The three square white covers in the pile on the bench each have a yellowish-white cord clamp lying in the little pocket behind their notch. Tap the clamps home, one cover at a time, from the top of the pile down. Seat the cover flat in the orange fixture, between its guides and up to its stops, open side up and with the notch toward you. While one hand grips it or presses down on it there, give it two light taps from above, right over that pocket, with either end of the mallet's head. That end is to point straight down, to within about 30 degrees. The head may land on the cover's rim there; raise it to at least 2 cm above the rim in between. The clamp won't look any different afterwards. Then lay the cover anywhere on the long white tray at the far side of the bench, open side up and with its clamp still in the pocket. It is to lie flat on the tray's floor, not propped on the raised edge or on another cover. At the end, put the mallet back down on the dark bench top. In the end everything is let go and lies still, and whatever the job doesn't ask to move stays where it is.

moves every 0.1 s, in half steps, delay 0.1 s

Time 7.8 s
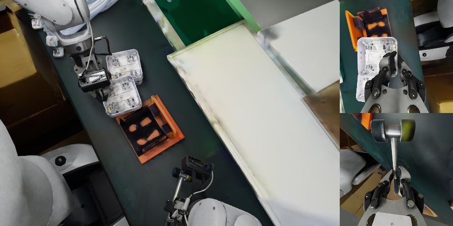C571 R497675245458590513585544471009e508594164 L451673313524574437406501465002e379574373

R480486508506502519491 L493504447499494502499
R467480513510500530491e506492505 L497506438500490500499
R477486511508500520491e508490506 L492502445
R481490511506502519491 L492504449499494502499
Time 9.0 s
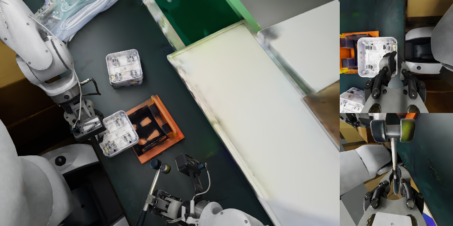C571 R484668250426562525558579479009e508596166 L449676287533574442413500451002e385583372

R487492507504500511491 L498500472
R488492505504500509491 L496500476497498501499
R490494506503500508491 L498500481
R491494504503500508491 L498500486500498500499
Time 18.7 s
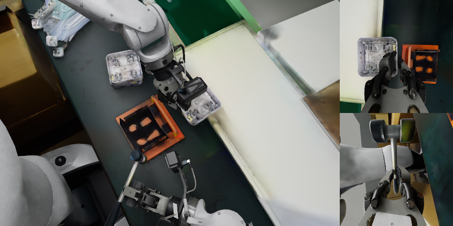C571 R469661255408521533520598492009e511598175 L510671310538574445417500444002e418591364

L558498522498496499499
L558496522
L558496522
L556498521500498500499
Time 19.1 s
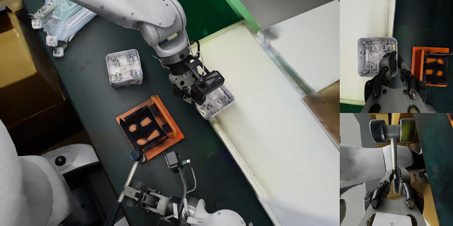C571 R469661255408521533520598492009e511598175 L521671314538574445418500443002e426592359

L555502523501496498499
L546512521
L537522516
L526536511
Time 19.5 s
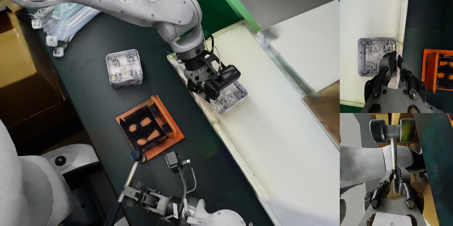C571 R469661255408521533520598492009e511598175 L531673318540574445419501442002e434593352

L515550510
L504544504
L499534502
L500516500
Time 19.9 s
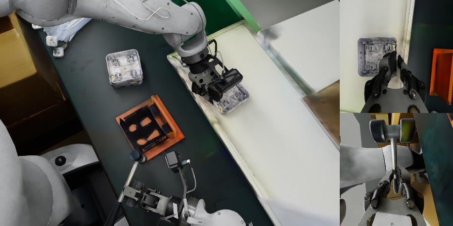C571 R469661255408521533520598492009e511598175 L533681319540574446419501441002e439596345

L499508502
L500502500500500500514
L498502499499500502513
L498476499499500502514e496476521
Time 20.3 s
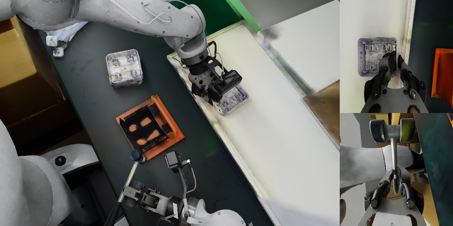C571 R469661255408521533520598492009e511598175 L533682319540574446419500441012e438596346

L500452500500500500506e487464540
L477426515
L454412524
L468438520
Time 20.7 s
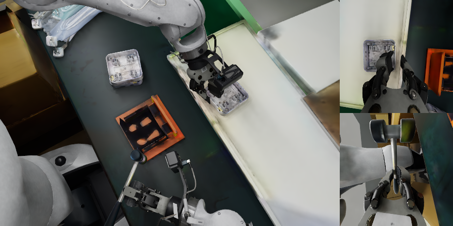C571 R469661255408521533520598492009e511598175 L528670321539574446419500441018e434590353

L490476506
L497498496
hold
hold
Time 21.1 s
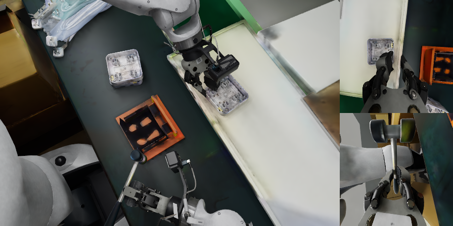C571 R469661255408521533520598492009e511598175 L527667321540574445419500442018e430587358

hold
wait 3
L486502506
L472502511500504500500
L450506520500508500500
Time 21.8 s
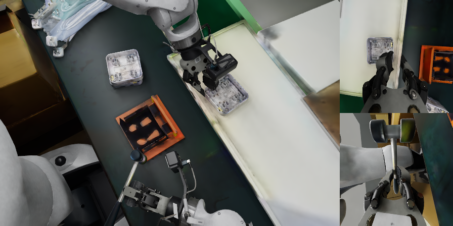C571 R469661255408521533520598492009e511598175 L524667323539574445418500442018e427587360

L436506521500510500500
L440508521500508500500
L441506520500508500500
L435506519499510502500
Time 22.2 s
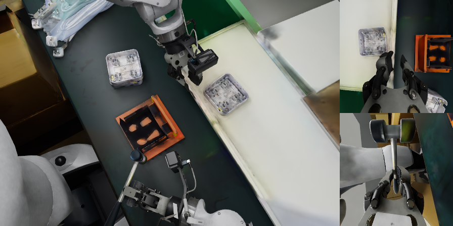C571 R469661255408521533520598492009e511598175 L512668327536574443415501448018e420585365

L429508525499510502500e459480524
L457506514e479480514
L458504517502506501500
L445502517501510498500
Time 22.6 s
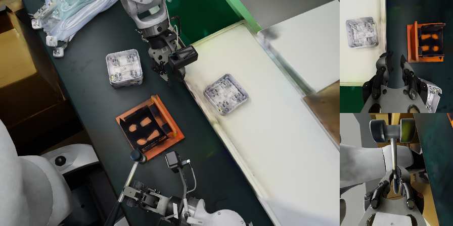C571 R469661255408521533520598492009e511598175 L502669330532574441412500453018e412583369

L430506528500510500500
L428508524499510502500
L430508523500510500500
L430508523500510500500e464478513
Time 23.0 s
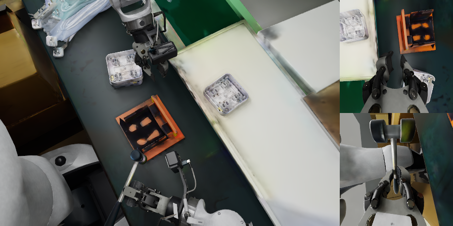C571 R469661255408521533520598492009e511598175 L487671335528574439409501460018e404580371

L429508525499510502500e468474511
L428506527502510501500
L431506526500510500500
L432504524500510500500
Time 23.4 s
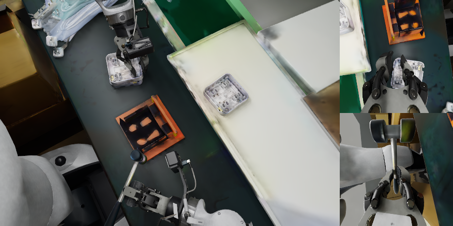C571 R469661255408521533520598492009e511598175 L473672340523574437406501467018e397577373

L430506523500510500500
L436506521500508500500
L459504515e489480504
L467502513499504502500e496480503
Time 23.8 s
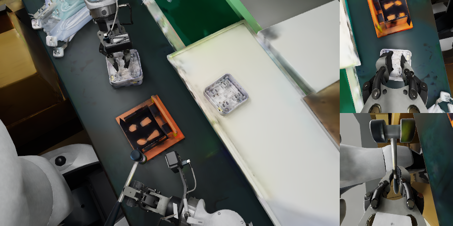C571 R469661255408521533520598492009e511598175 L461674344520574436404501471018e391574374

L465502512499508502500
L469502513
L474502512500502500500
L480500508
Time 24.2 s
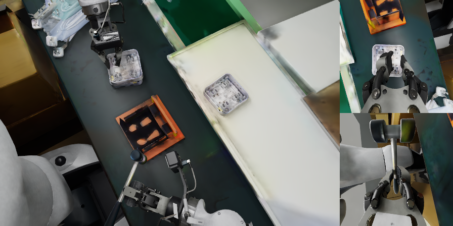C571 R469661255408521533520598492009e511598175 L455674346517574435403500475018e389572374

L484502505500504500500
L487500504e506486501
L490500506e506486501
L488500505
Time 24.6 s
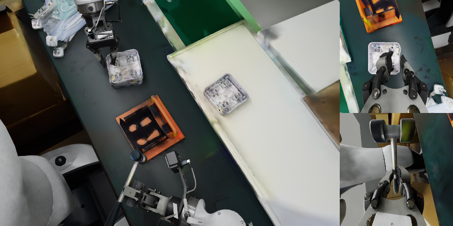C571 R469661255408521533520598492009e511598175 L452674348516574434403500476018e388571374

L489500504500504500500
L491500504
hold
hold
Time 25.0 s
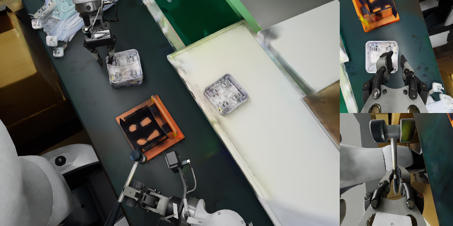C571 R469661255408521533520598492009e511598175 L450674348515574434402500478018e389571374

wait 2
L500512500
L500524500
L496536498
L497538496
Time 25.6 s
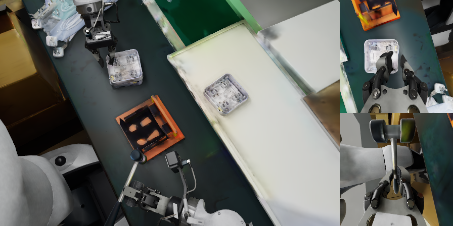C571 R469661255408521533520598492009e511598175 L450678349515574434402501478018e390572374

L497528496
L499516497
L501506498500498500494
L499504497500500500494
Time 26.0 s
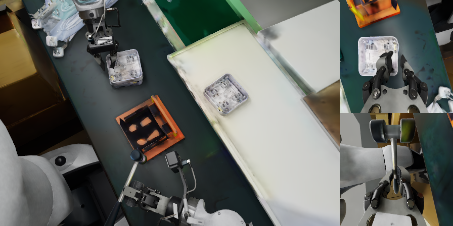C571 R469661255408521533520598492009e511598175 L450682348515574434403500478016e393574374

L499502497500500500484
L498502499500500500487
L499494497e506490501
L500488496e504484502
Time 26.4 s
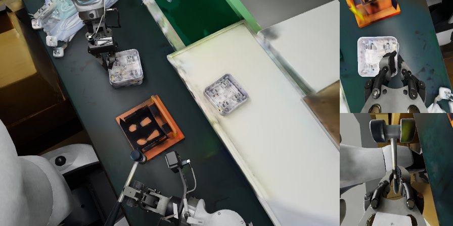C571 R469661255408521533520598492009e511598175 L450682348515574435403500477002e392574374

L501480476500498500500
L501472458
L499472439498496499499
L504476430498494499499
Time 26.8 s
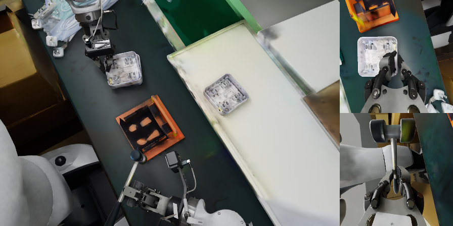C571 R469661255408521533520598492009e511598175 L450678341516575435403500475002e389571374

L500480433498494499499
L502484434498494499499
L502488429498492499499
L498490428498492499499
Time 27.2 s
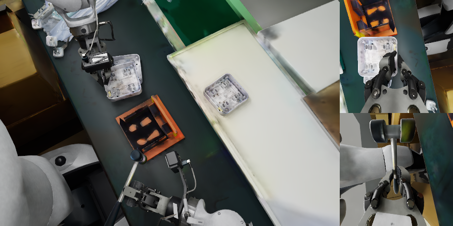C571 R469661255408521533520598492009e511598175 L450675328520574436405500470002e385570374

L496496428498492499499
L497498425498490499499
L496500427499490502499
L495500426499492502499
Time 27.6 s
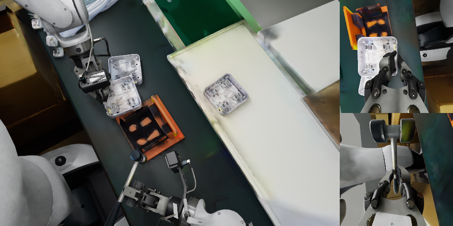C571 R469661255408521533520598492009e511598175 L450675314525574438407501463002e384571374

L494500423497492501499
L494500423497492501499
L494500423497492501499
L494500423497492501499e511530496
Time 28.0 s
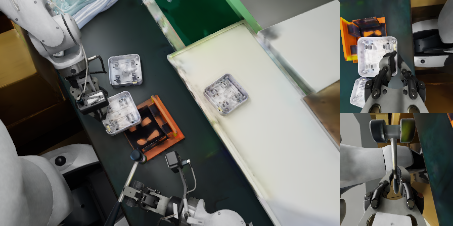C571 R469661255408521533520598492009e511598175 L450676301530574440410501456002e386574374

L494500428497492501499e512532495
L496500451
L494498459497498501499
L499500466500494500499
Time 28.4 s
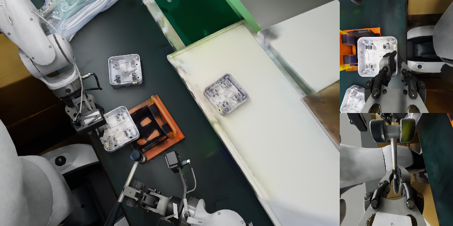C571 R469661255408521533520598492009e511598175 L450676291533574442413501451002e388578373

L497498461
L496500467499498502499
L499498475
L497498479497498501499
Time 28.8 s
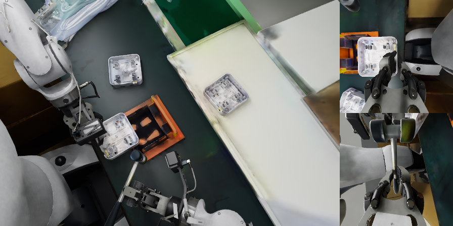C571 R469661255408521533520598492009e511598175 L449676285534574443414500449002e391581373

L500498482
L498500481500498500499
L500498482
L496498480
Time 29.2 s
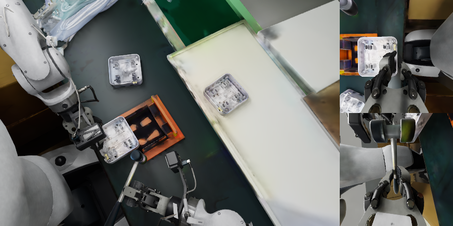C571 R469661255408521533520598492009e511598175 L449677282535574443415500448002e392583372

L499498488
L499498493
hold
hold
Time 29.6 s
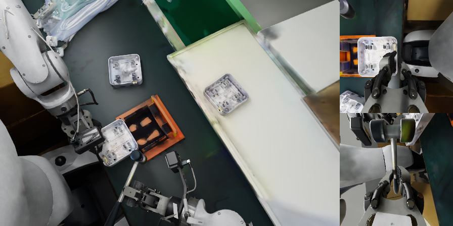C571 R469661255408521533520598492009e511598175 L449676281535574443415500448002e393583372

hold
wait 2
R498502504 L500510500
R497504505 L499518502
R493510510 L507528508
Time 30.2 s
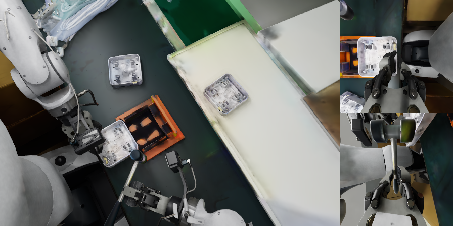C571 R469661256408521533520598492009e511599176 L449678280535574443415500448002e394584372

R489514513 L513536513500502500499
R485518517 L531532522
R483518521e505506530 L547524532
R481520524e505508534 L556512535
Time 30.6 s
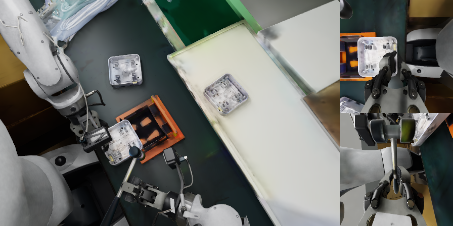C571 R467664259408521533519598492009e511600179 L454684284534574442414500449002e397586371

R483518525 L551508532
R487516522 L541504525
R485512517 L532502521
R487508516 L527500518e501506498
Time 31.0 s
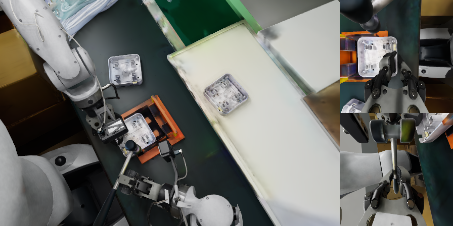C571 R464667263408521533520598492009e511602184 L462685289534574442414500449002e400586371

R488506514 L523500516e498506499
R492506512 L520502514
R493506510 L514502512
R494504508 L513500509
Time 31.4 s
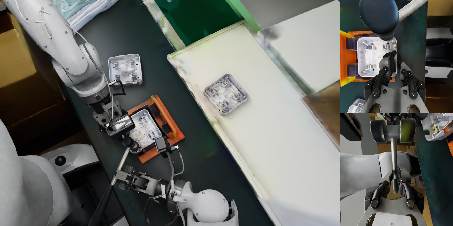C571 R463668266408521533520598492009e511603186 L466685291534574442414500449002e401586370

R494504508 L513500509
R495504506 L512500508
R496504503 L507504504
L505508503
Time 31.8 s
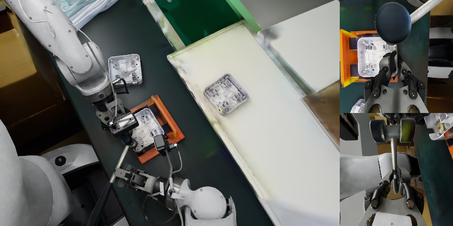C571 R462669267408521533520598492009e511604187 L468685293535574442414501449002e402587370

L504506502
L501504503
L501502503
L501502503
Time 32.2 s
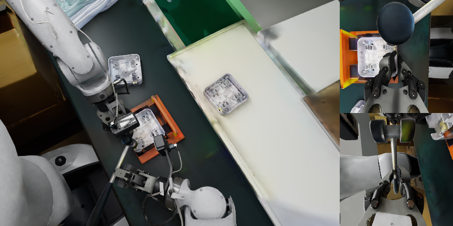C571 R462669267408521533520598492009e511605188 L468686292535574442414500449002e402587370

L501502503
L501502503
L501502503
L501502503
R500530500 L501502503
R502560501 L501502503
R498556499 L501502503
R496528500 L501502503
R497506501 L501502503
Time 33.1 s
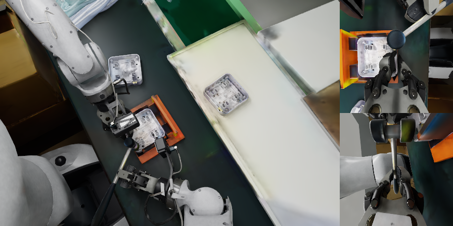C571 R462677267408521533520598493009e509607190 L468686292535574442414500449002e402587370

R500466500 L501502503
R502426501 L501502503
R504470500 L501502503
R506538501 L501502503
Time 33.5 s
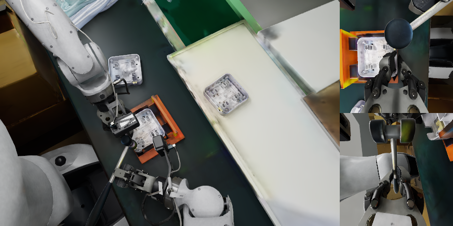C571 R462670268408521533520598493009e510606189 L468686292535574442414500449002e402587370

R499560497 L501502503
R495532497 L501502503
R497510501 L501502503
R500482500 L501502503
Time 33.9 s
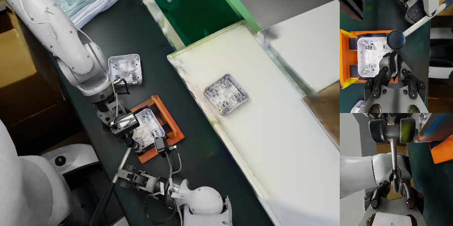C571 R462677267408521533520598493009e509608190 L468686292535574442414500449002e402587370

R501458498 L501502503
R520440474 L501502503
R537438449 L501502503
R546444440e505460431 L501502503
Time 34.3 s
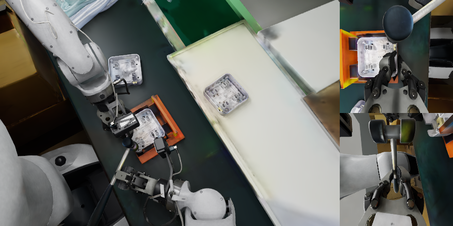C571 R464668262408521532519598492009e511603184 L468686292535574442414500449002e402587370

R541448445 L501502503
R524468470 L501502503
R512488490 L501502503
R502496501 L501502503
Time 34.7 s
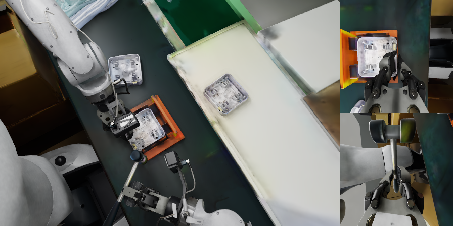C571 R469662255408521533520598492009e511598176 L468686292535574442414500449002e402587370

L501502503
L501502503
L501502503
L501502503
L501502503
L501502503
L501492503
L501482503
L501458503
L501440503
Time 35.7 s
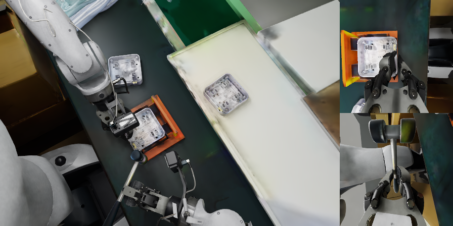C571 R469661255408521533520598492009e511598176 L467682292534574443414500449002e401585371

L509434509
L514438516
L524458528
L533474537500498500499
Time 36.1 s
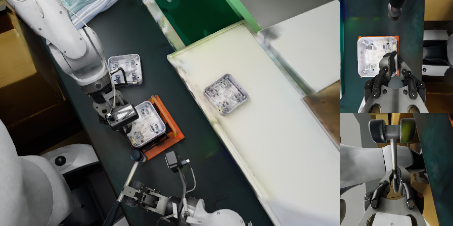C571 R469661255408521533520598492009e511598176 L470671295534574442414500449002e398580373

L540490545e496500500
L545496549501496498499e498504499
L542502550501494498499
L541500547
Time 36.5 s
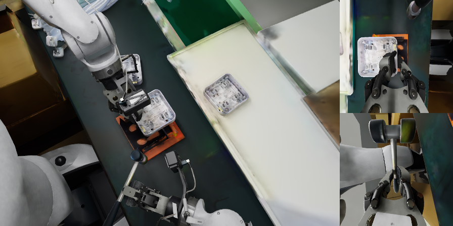C571 R469661255408521533520598492009e511598176 L477670304535574443415500447002e398579373

L545498545
L547498546500496500499
L544498547
L544498547
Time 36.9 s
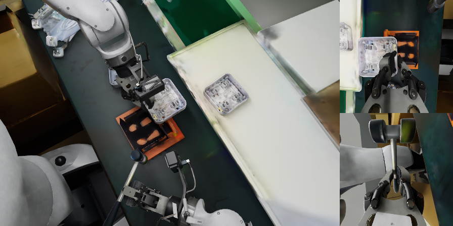C571 R469661255408521533520598492009e511598176 L485670313536574443416500446002e402579372

L544498547499496497499
L544498547e514512494
L542500546
L545500545500496500499
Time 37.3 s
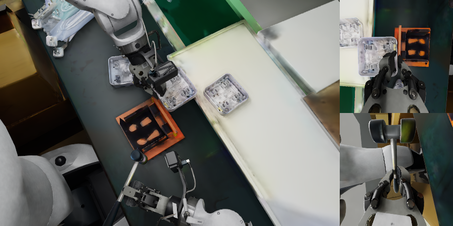C571 R469661255408521533520598492009e511598176 L494670322537574444416500445002e406580371

L544500547
L544498547
L546498547501496498499
L544498547
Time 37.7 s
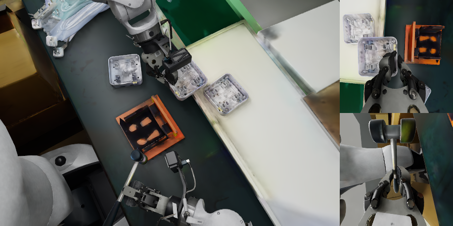C571 R469661255408521533520598492009e511598176 L502671331538574444417500444002e411582369

L544498547
L546498547500496500499
L544500547
L540502545
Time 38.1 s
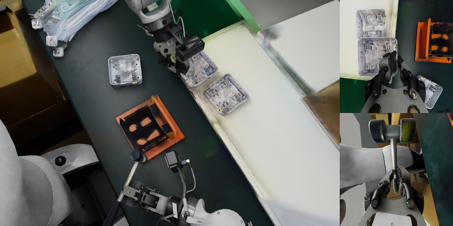C571 R469661255408521533520598492009e511598176 L510671339538574445418499442002e419583366

L535512538501496498499
L530524530
L520540519
L513550513
